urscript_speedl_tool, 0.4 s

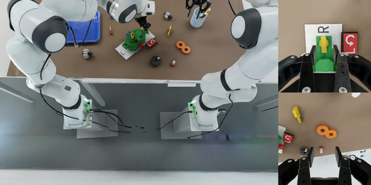R 324 808 737, -12 91 -40, 95 0 -30, 48. L 39 895 725, 19 97 16, 66 -1 -75, 36. Camera 1001, 1 95 31, 100 -1 0

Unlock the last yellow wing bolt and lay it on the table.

speedl(in_tool([-0.003, 0.001, 0.000, 0.00, -0.01, 0.00]), a=5) # right
rq_move(115) # right
speedl(in_tool([0.001, 0.000, 0.021, 0.00, 0.00, -0.02]), a=5) # left
rq_move(152) # left
